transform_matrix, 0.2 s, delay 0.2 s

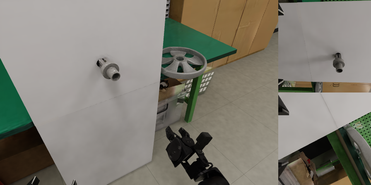R 557 -433 -158, 94 -35 3, -29 -83 -47, 77. L 555 87 21, 73 -68 6, -68 -73 0, 105. Camera 189 81 559, 60 -49 -63, -63 -78 0
right matrix: -0.189 -0.294 0.937 0.557 -0.433 -0.832 -0.348 -0.433 0.881 -0.471 0.030 -0.158; gripper: 0.077
left matrix: -0.043 -0.685 0.727 0.555 0.036 -0.729 -0.684 0.087 0.998 -0.003 0.056 0.021; gripper: 0.105

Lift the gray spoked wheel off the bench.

right matrix: -0.283 -0.249 0.926 0.566 -0.616 -0.693 -0.375 -0.489 0.735 -0.676 0.043 -0.121; gripper: 0.076
